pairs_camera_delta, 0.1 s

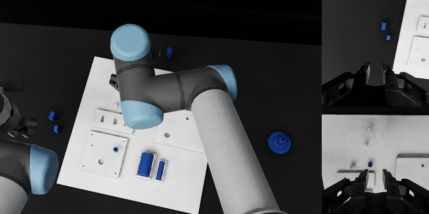R -59 -31 1023, 0 32 95, 98 20 -7, 27. L -336 58 935, 0 33 95, 100 7 -2, 24. Camera 1069, 0 -32 -95

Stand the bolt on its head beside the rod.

R: position x=-50 y=+102 z=-16 rotation rx=+0.2 ry=+0.0 rz=+0.0 grip=-1 | L: position x=+0 y=+0 z=+0 grip=+1
